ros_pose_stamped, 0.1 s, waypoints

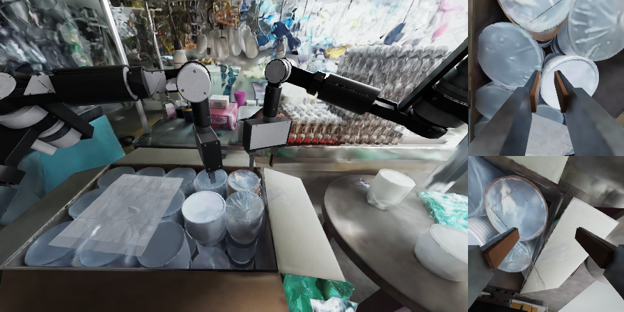R 576 -99 112, -1 4 -100, 35 -94 -4, 73. L 514 68 112, 1 -4 -100, -94 -35 0, 17. Base. Camera 128 -2 450, 83 0 -55, 0 -100 0
right_pose: {position: {x: 0.5763, y: -0.0995, z: 0.1124}, orientation: {x: -0.984, y: -0.178, z: 0.004, w: 0.019}}
right_gripper: {position: 0.0732}
left_pose: {position: {x: 0.5136, y: 0.0684, z: 0.1117}, orientation: {x: 0.823, y: -0.568, z: 0.017, w: 0.012}}
left_gripper: {position: 0.0168}
base: {forward: 0.0000, left: 0.0000, turn_left: 0.000}

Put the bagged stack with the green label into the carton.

right_pose: {position: {x: 0.5870, y: -0.1029, z: 0.1134}, orientation: {x: -0.978, y: -0.210, z: 0.004, w: 0.019}}
right_gripper: {position: 0.0736}
left_pose: {position: {x: 0.5136, y: 0.0619, z: 0.1127}, orientation: {x: 0.840, y: -0.542, z: 0.016, w: 0.010}}
left_gripper: {position: 0.0162}
